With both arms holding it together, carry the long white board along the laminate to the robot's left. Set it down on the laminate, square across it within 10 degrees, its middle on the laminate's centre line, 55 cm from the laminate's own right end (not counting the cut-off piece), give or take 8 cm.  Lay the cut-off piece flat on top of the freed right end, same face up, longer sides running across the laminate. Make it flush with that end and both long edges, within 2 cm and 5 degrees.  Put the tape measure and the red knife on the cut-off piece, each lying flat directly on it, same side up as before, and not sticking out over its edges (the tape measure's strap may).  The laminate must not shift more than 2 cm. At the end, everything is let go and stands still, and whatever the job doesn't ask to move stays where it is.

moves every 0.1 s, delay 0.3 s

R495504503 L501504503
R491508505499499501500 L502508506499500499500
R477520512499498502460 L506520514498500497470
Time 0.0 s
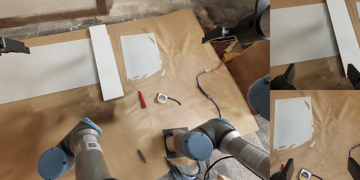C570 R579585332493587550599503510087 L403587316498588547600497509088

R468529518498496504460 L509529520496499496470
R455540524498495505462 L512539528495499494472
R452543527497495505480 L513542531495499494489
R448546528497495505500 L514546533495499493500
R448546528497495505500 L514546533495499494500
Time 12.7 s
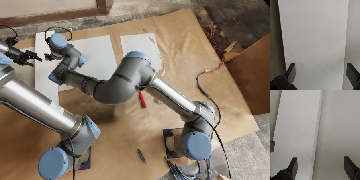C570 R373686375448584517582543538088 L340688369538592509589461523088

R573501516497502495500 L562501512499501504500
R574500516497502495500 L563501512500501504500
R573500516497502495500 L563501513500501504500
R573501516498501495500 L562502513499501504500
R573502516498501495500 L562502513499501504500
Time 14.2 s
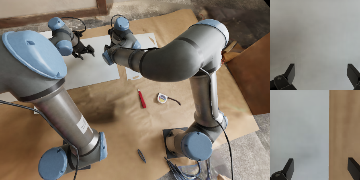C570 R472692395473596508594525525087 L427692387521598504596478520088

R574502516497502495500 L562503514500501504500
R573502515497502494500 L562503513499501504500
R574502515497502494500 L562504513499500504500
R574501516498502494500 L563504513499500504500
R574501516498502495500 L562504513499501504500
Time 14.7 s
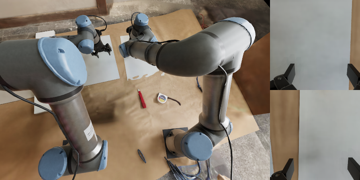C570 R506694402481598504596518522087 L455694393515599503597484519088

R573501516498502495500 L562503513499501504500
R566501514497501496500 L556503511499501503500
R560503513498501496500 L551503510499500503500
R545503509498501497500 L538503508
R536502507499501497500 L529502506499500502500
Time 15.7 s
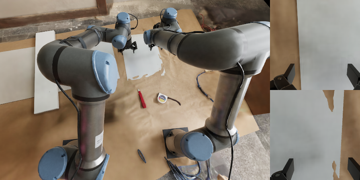C570 R552696411493600499598507518087 L495696401507600501598493518088

R501503500 L499502500
R500506500 L499505500
R500511500 L499510500
R501514500 L499514500
R501515500 L499515500
R501514500 L499514500
R501511499 L499511500
R501509499 L500508500
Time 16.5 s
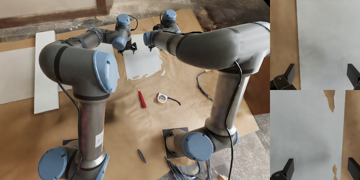C570 R552700411493600499598507518087 L495700401507600501598493518088

R501506499 L500506500
R500505500 L500505500
R500504499 L500503500
R500504500 L500503500
R500502500 L500502500
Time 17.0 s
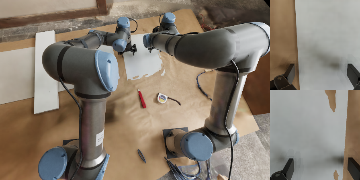C570 R552703411493600499598507518087 L495704401507600501598493518088

R500502500 L500503500
R500501500
R500502500 L500502500
L499502499
L499502499
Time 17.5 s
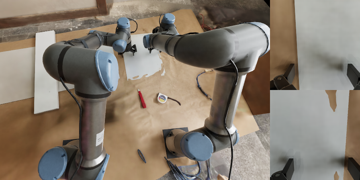C570 R552704411493600499598507518087 L495704401507600501598493518088

L500502499
L500502499
L500502499
L499502499
L499502499
L500502499
L500502499
R500501500 L500502499
L499502499
L499502499
L500502499
L500502499
L500502499
L499502499
L499502499
L500502499
R500501500 L500502499
L500502499
L499502499
L499502499
L500502499
L500502499
L500502499
L499502499
L499502499
L500502499
hold
R500501499 L500501499
R497501499 L502501500
R495501499 L505501500
R493500498 L507501500
R493500498 L507501500
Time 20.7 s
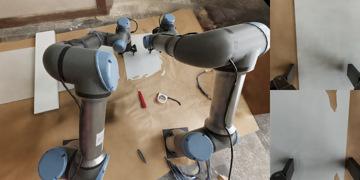C570 R552705411493600499598507518087 L495704401507600501598493518088

R495500498 L505501500
R494500498 L503501500
R493498498 L503499500
R494496498 L503497500
R494491498 L503492500
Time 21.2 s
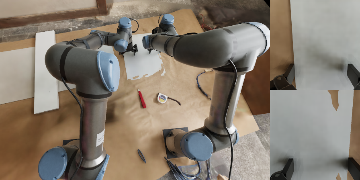C570 R551705411494600499598506517088 L497704402507600501598493518088

R495486500 L503487500
R495481501 L503481501
R495479501 L504478502
R495480501 L504479502
R495481501 L504481501
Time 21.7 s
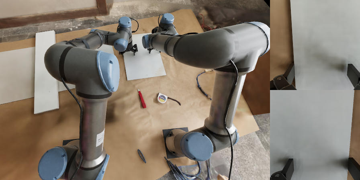C570 R551702411494600498598506517088 L497702401507600500598494518088

R495488501 L504488501
R495492501 L503492501
R495496501 L503496501
R496496501 L503496501
R496496501 L504496501
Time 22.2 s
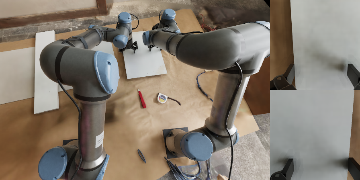C570 R551697411494600498598506517088 L497697401507600500598494518088

R496496501 L504496501
R496496501 L504496501
R496496501 L504496501
R496496501 L504496501
R496496501 L504496501
R496496501 L504496501
R496496501 L504496501
R495496501 L503496501
R494496501 L502496501
R491496500 L499496500
R487496500 L495496499
R479495499 L487496498
R473495498 L481495497
R462495496 L470496496
R455496496500498501500 L464496494501499500500
R443496495 L452497492
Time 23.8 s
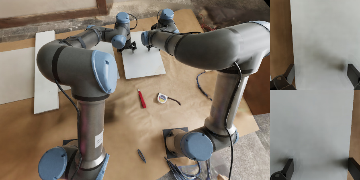C570 R546697410494600498598506517088 L491696401506600500598494518088

R437496494 L446496491
R427498491500498501500 L436497490501499499500
R423498491 L431497489
R418498490500497501500 L426497488501498499500
R417498490 L425497488
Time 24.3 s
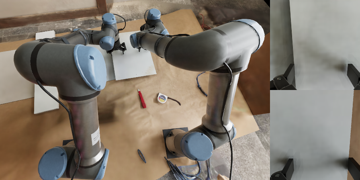C570 R523696408494600498598507519088 L468696397506600500598494520088

R417498490500497501500 L426497488501498499500
R419498490 L427497488500498499500
R424498490 L432497489
R429498491500498500500 L437497490500499500500
R439499492 L447499491
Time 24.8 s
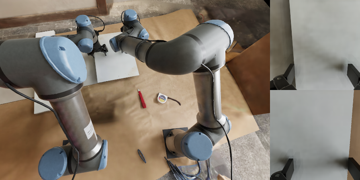C570 R487696404493600498597507523087 L434696391507600501597493523088

R445499493 L453499492501499500500
R457502494 L465503494
R464505495 L472506495
R476509496500499501500 L483511498
R481510497 L488515498500499499500
